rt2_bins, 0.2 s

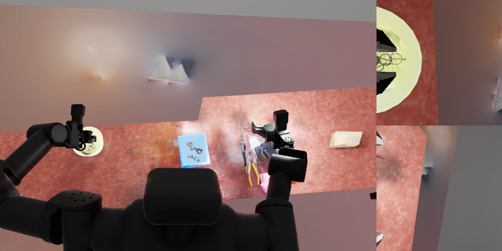R 470 -329 139, 80 21 -57, 27 -96 2, 107. L 370 429 47, 22 1 -98, 6 -100 1, 30. Camera 1 -10 1259, 35 0 -94, 4 -100 1

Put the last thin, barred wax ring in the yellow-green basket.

0 128 128 128 128 128 128 0 127 126 148 129 130 126 181
